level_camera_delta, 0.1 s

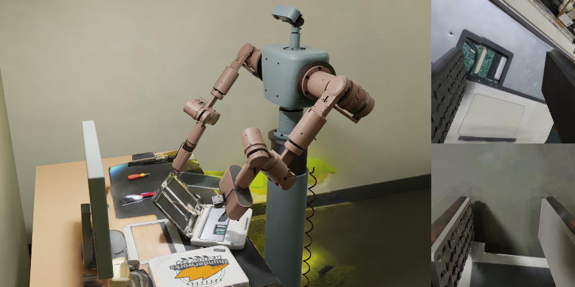R -194 852 1884, -47 88 6, 15 1 99, 37. L 17 762 1411, -32 80 51, -23 -58 78, 43. Camera 873, 0 34 94, 100 0 0

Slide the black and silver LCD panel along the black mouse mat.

R502500497500499500501 L500501500500502501499
